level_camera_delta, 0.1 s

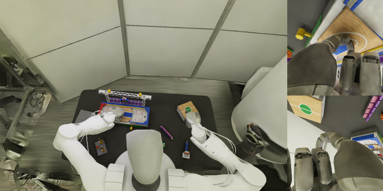R 334 1105 530, 9 87 49, -14 50 -85, 0, tips -41 -88 188, -40 -90 189, -28 -73 99, -8 -77 94, 10 -84 84. L -151 1255 606, 5 97 22, 22 -23 95, 0, tips -41 90 185, -42 95 185, -28 77 99, -7 79 94, 11 85 83. Camera 1320, 2 84 54, 100 -2 0

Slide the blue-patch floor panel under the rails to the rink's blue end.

R500500500500500500500t500500500i500500500r500500500 L500504507499500501500t500500500i500500500m500500500r500500500
